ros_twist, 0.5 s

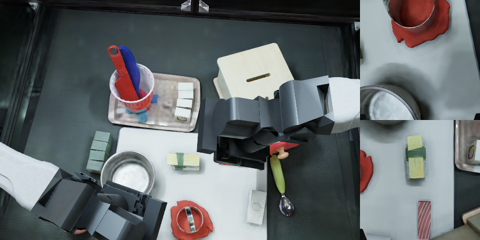R -11 -137 114, 1 32 -95, 100 -3 -1, 44. L -123 122 60, 12 -32 -94, -95 23 -20, 37. Camera -197 -15 796, 35 2 -94, 6 -100 0

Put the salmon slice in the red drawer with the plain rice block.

right_twist: {linear: {x: 0.009, y: 0.014, z: -0.078}, angular: {x: 0.00, y: 0.00, z: 0.00}}
right_gripper: {position: 0.043}
left_twist: {linear: {x: 0.005, y: 0.006, z: -0.005}, angular: {x: 0.02, y: -0.01, z: 0.01}}
left_gripper: {position: 0.037}
